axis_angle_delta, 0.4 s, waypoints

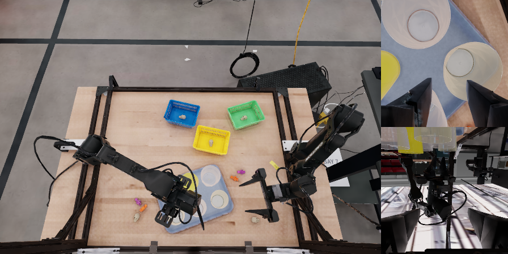R -198 -180 201, -16 99 2, -99 -16 -1, 79. L -215 60 115, -15 -14 -98, -89 44 8, 28. Camera -302 16 1030, 41 0 -91, 0 -100 1

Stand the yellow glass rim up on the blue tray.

right position: 0.0 0.0 0.0; rotation: 0.63 -0.29 0.72 0.1; gripper: 8.0
left position: 0.3 0.7 1.4; rotation: -0.87 0.49 0.00 4.6; gripper: 4.7
